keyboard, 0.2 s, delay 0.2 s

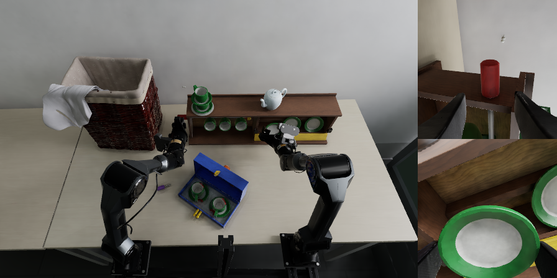R 252 885 617, -6 43 90, 92 36 -11, 83. L -138 831 625, 2 31 95, 0 -95 31, 43. Camera 998, -2 83 55, 100 3 0

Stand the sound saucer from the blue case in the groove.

R> f1 x11
